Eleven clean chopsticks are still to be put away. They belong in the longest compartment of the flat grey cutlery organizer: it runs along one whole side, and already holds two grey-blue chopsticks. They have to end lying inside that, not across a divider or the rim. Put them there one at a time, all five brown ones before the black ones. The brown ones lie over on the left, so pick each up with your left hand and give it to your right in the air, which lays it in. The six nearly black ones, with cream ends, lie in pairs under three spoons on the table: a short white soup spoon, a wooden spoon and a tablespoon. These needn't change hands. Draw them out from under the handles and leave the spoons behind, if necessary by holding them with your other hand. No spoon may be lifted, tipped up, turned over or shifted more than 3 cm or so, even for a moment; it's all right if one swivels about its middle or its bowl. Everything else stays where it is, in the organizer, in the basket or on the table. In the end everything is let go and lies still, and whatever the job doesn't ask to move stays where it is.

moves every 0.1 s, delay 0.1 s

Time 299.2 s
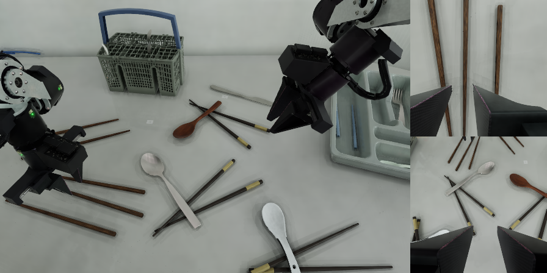C546 R529581336447585500501500600033 L435610322509600497467500406026

L498509499
L499509498499501500500
L499509498
L499509498
L499509498
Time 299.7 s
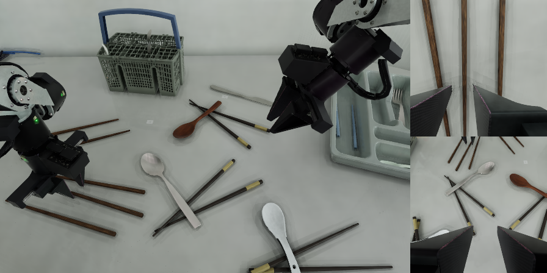C546 R529581336447585500501500600033 L434613322509600496466500406026

L499509499
L499508499
L499509498
L499509498
L500500500
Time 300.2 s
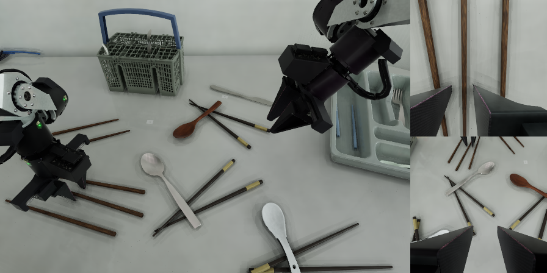C546 R529581336447585500501500600033 L434615322509600496466500406026

hold
hold
hold
hold
L500503500500500500474
L500504499500500500474
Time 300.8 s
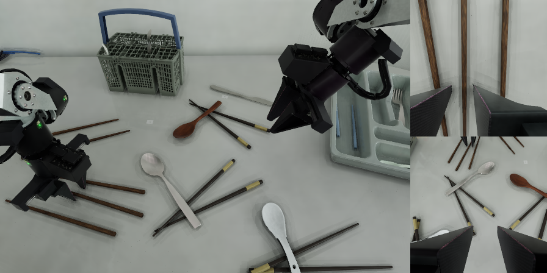C546 R529581336447585500501500600033 L434615322509600496466499406013

L497491501501500500487
L494478502
L501466505501498500500
L510459513503497500500
L537467516503494500496
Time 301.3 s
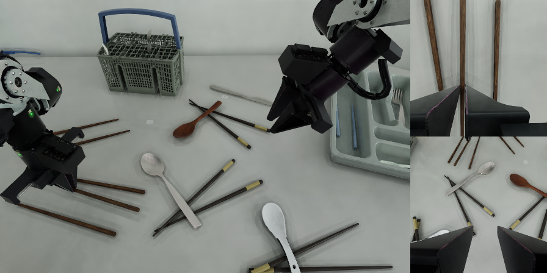C546 R529581336447585500501500600033 L434606323509599495468498405005

L560477517502492500496
L574484516502494500496
L576487515501494500496
L576488514501494500496
L577488515501494500496
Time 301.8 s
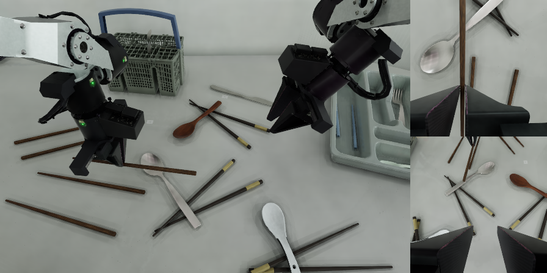C546 R529581336447585500501500600033 L466597330509600498485500401005

R497503500500498500500 L575488515500493500496
R494505501500495500500 L574488515501493500496
R492518500500496500500 L559492513501495500496
R492529501 L545495509501497500496
R494530499 L523498505
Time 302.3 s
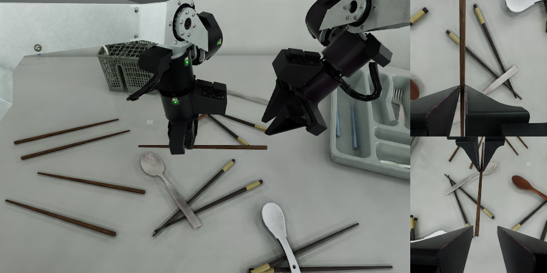C546 R527586337446584500496498600033 L496592335510600499497500400005

R497526497 L508500503
R499518498
R500513499 L500498501
R500507500500501500468 L500498501
R500503500500501500468
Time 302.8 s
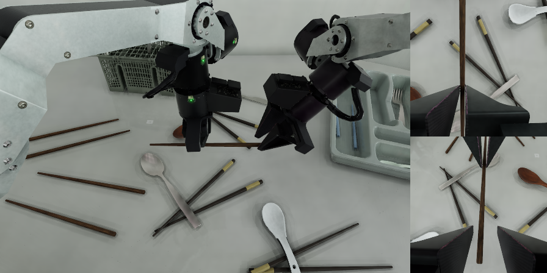C546 R526594337447584498496500600019 L498592336510600500497500400005

R500501500500500500482
R501500501500500500495
R501500501500501500495
R501501500500501500495
hold
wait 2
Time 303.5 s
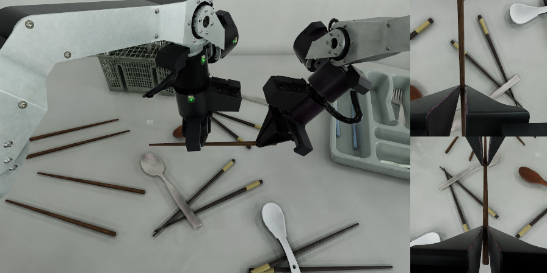C546 R525594337446584498496500600006 L498592336509600500498500400005

hold
L500500500500500500522
L500500500500500500522
L500500500500500500516
hold
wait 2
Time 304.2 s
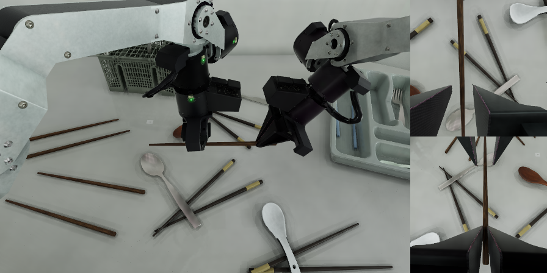C546 R525594337446584498497500600006 L497592336509600500498500400025

hold
R513499500 L492491500
R526497500500501499495 L483483500
R547496500499511500495 L461487500500502500500
R560496499500520500495 L442495499501503499500
R560498498500531500495 L429508495500503500500
R552499497500538500495 L427514493499503500500
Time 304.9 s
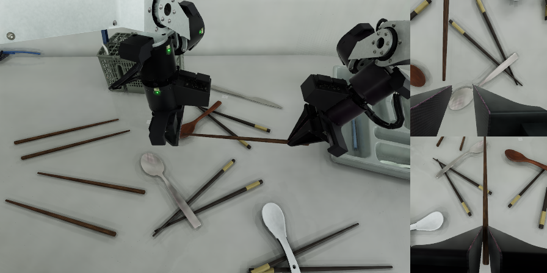C546 R547594337448585511523501597006 L479590336509600500491501400025

R544499497501539500495 L428517491499503500500
R541500499501538500495 L427518492499502500500
R536500503501538500495 L428518492499502500500
R533501505501538499495 L429518493500502500500
R529500510501537499495 L430519493500502500500
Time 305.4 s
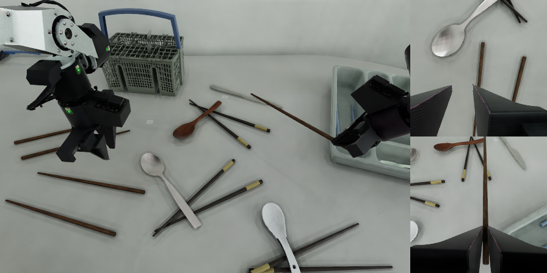C546 R567594339468585542581501559006 L445599334509600499482500402025

R526500514501537499495 L431519492499502500500
R524500520501538499495 L446515493499501500500
R521501523501537500495 L460512495499500500500
R519502527501534500495 L480507497
R518502531500532499495 L493505498
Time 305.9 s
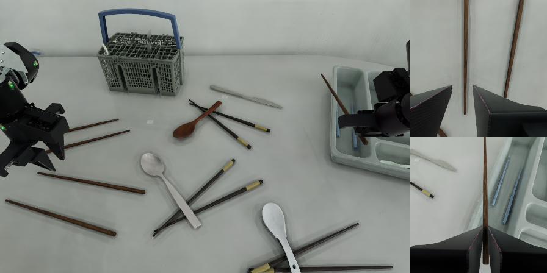C546 R581594347503584554600502492006 L422604332509600498479500402025

R512502527500523499495 L499503499
R507503521499514500495 L500502499
R503503510499507500495 L500502499
R500501505 L500502499
R498501501 L500502499
